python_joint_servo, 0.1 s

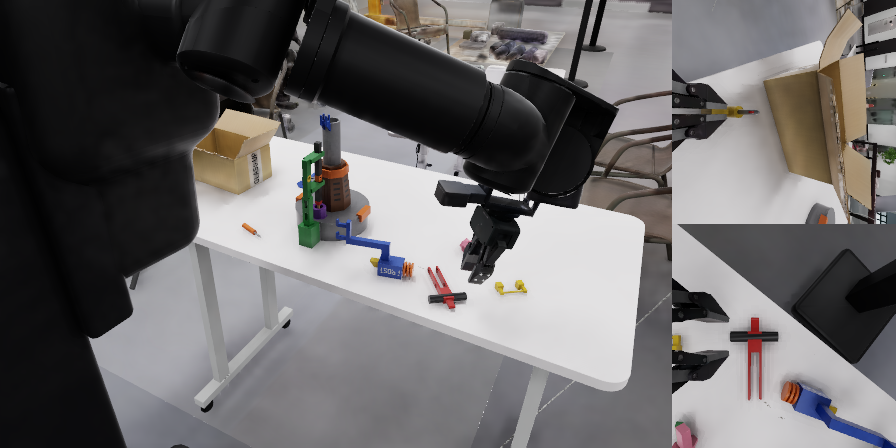R joints -55 -50 76 -56 12 -38 67, 417 -339 67, -17 19 -97, 75 66 0, 33. L joints 148 125 58 -34 120 -54 -46, 363 536 21, 78 -37 -50, -43 -91 0, 6. Camera -345 -555 631, 70 48 -52, 56 -83 -1
right.servo_j([-0.957, -0.871, 1.333, -0.981, 0.214, -0.670, 1.169])
right.gripper.move(0.033)
left.servo_j([2.581, 2.174, 1.018, -0.589, 2.102, -0.935, -0.795])
left.gripper.move(0.006)

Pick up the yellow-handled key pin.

left.servo_j([2.535, 2.122, 0.993, -0.680, 2.044, -0.952, -0.740])
left.gripper.move(0.000)
